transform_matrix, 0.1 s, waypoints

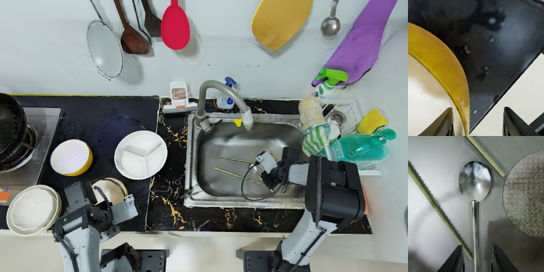R 324 -256 75, 28 18 -94, 63 -78 4, 23. L 123 300 231, 10 7 -99, -86 -50 -12, 41. Camera 63 14 1003, 43 -1 -90, 1 -100 1
right matrix: 0.724 0.629 0.284 0.324 0.604 -0.776 0.181 -0.256 0.334 0.040 -0.942 0.075; gripper: 0.023
left matrix: 0.500 -0.860 0.100 0.123 -0.866 -0.496 0.067 0.300 -0.008 -0.120 -0.993 0.231; gripper: 0.041

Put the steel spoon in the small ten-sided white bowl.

right matrix: 0.720 0.634 0.282 0.327 0.610 -0.772 0.180 -0.256 0.332 0.042 -0.942 0.064; gripper: 0.024
left matrix: 0.499 -0.861 0.103 0.131 -0.867 -0.494 0.065 0.304 -0.005 -0.121 -0.993 0.249; gripper: 0.042
